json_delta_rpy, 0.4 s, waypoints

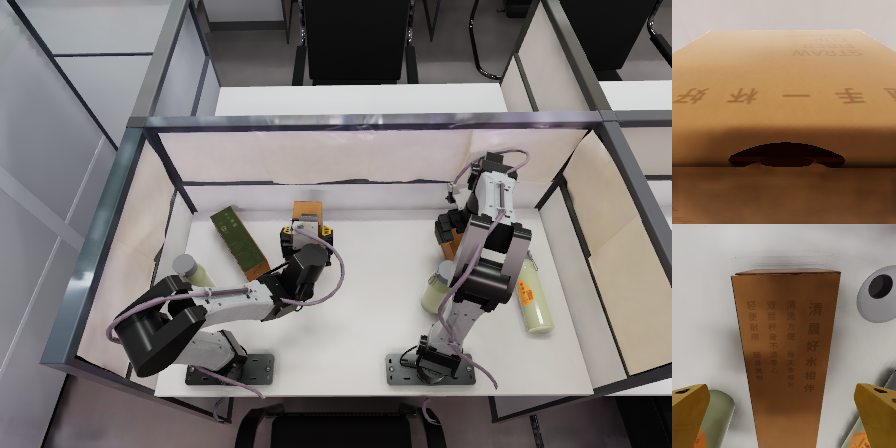R 305 -335 100, 0 1 -100, 21 -98 -1, 94. L 297 50 150, 96 -3 -28, -4 -100 -2, 65. Camera -190 -33 992, 51 2 -86, 0 -100 -2

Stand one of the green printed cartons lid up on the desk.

{"right": {"position": {"x": 0.1, "y": 0.0, "z": 0.1}}, "left": {"position": {"x": -0.6, "y": 3.8, "z": -5.7}, "rotation": {"roll": -0.7, "pitch": -0.9, "yaw": 1.5}, "grip": 0.66}}
